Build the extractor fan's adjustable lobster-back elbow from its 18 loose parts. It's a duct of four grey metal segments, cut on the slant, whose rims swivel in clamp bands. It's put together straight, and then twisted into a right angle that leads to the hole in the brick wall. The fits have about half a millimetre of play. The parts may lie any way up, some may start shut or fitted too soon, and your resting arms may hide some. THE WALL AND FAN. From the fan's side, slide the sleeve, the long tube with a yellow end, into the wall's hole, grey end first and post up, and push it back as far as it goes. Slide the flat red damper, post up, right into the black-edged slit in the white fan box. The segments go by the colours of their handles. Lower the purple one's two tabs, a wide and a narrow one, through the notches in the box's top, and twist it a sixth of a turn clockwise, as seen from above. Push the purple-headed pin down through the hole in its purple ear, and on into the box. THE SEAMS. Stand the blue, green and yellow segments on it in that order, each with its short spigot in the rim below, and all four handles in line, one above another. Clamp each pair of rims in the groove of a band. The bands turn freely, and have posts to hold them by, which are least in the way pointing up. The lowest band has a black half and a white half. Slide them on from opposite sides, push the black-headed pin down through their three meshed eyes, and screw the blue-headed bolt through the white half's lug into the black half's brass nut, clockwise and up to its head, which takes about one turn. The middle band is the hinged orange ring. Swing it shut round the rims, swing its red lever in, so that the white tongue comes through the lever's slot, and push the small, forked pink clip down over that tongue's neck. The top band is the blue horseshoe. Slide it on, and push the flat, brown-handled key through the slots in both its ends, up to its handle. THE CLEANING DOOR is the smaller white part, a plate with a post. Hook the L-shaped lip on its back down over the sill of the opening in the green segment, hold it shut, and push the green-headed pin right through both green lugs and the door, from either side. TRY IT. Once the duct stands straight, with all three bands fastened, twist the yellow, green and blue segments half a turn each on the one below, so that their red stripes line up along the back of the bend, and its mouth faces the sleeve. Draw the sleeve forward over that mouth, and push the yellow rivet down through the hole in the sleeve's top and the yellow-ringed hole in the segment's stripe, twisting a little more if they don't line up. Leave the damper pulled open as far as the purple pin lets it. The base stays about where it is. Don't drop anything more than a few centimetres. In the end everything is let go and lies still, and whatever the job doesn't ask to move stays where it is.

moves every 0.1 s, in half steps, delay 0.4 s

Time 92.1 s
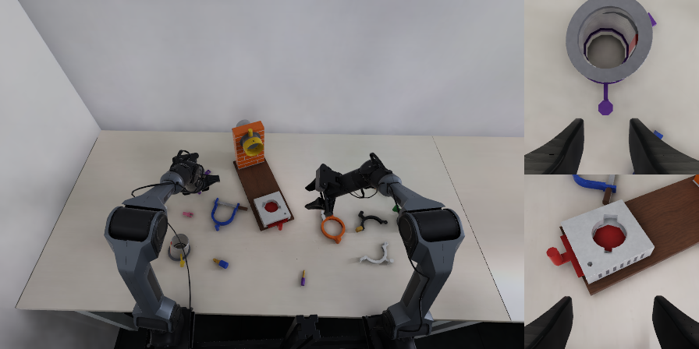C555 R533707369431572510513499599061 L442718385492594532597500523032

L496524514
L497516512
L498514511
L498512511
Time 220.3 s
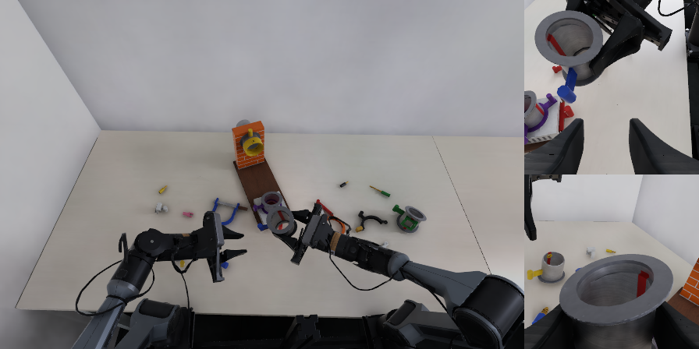C555 R507681333413520545543483589056 L485677319581554523519513403032

R496500469509486501490
R498498470507488500490
R498498470507488500490
R499498473506490502490
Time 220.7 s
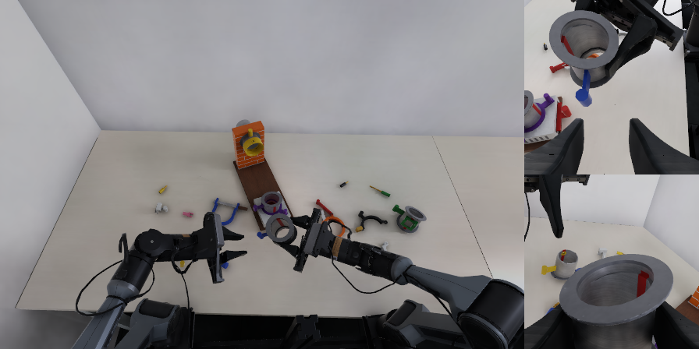C555 R507681329411520541537479591056 L485677318581554523519512403032

R500500478504492500490
R499498483503492502490
R497498486503494502490
R499498487503494502490
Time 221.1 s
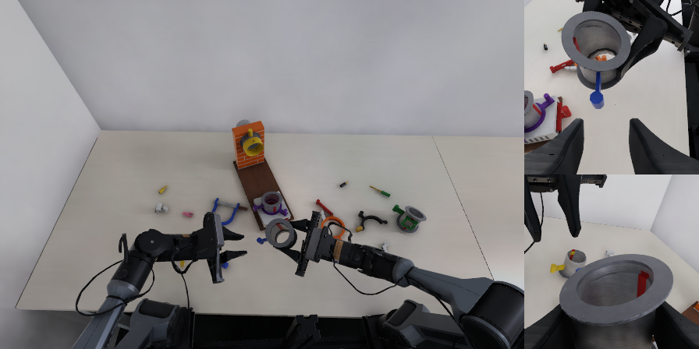C555 R507681326409520538533477591056 L485677318581554523519513403032

R499500490
R499500490
R500500493
R500500496
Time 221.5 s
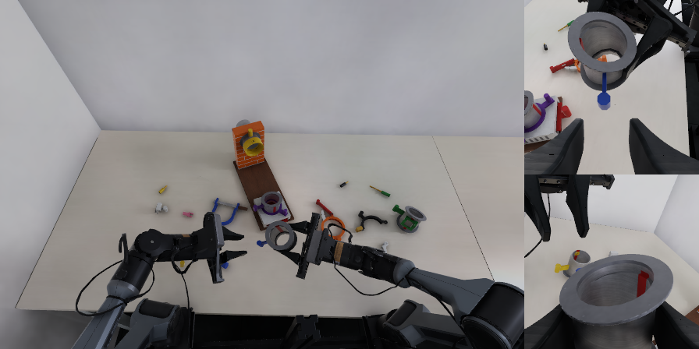C555 R507681325409519536531476592056 L485677318581554523519513403032

hold
hold
hold
hold
